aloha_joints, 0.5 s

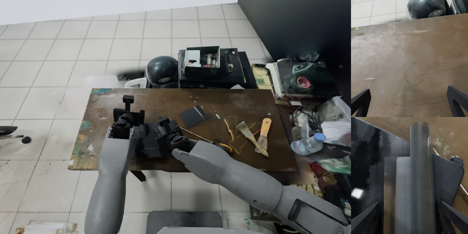R joints -20 -21 63 96 -58 -40 -40, 483 104 46, 53 31 -79, 49 -87 -1, 71. L joints -6 8 0 -98 1 40 0, 596 278 81, 78 6 -62, -2 -99 -12, 89. Torso joints -184. Base. Head 0 60. Camera 162 58 799, 49 1 -87, 1 -100 0
[-0.103, 0.142, -0.006, -1.708, 0.012, 0.703, 0.001, 0.99, -0.345, -0.373, 1.102, 1.669, -1.016, -0.690, -0.706, 0.79, -0.184, 0.000, 0.000, 0.000, 0.000, 1.055]

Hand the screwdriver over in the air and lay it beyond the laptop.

[-0.103, 0.142, -0.006, -1.708, 0.012, 0.703, 0.001, 0.99, -0.346, -0.376, 1.088, 1.703, -1.041, -0.732, -0.731, 0.83, -0.184, 0.000, 0.000, 0.000, 0.000, 1.058]
